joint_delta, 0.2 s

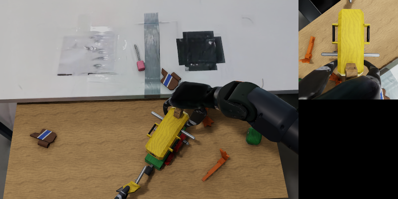R joints -65 -39 70 12 -10 -13 26, 452 -82 74, -23 13 -97, 51 86 -1, 56, tips 0 94 172, 1 166 187, -13 98 116, -31 103 119, -51 105 116. L joints 19 10 -34 -39 -85 0 60, 270 44 39, 97 -17 15, 13 -12 -98, 16, tips 37 95 172, 37 132 182, 37 94 119, 53 96 115, 70 102 112. Camera 126 -17 905, 42 2 -91, 4 -100 0

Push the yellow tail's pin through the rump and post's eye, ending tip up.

R508507504510493493492455t500499500i500500500 L500500500500500500500484t500499500i500500500l500500500
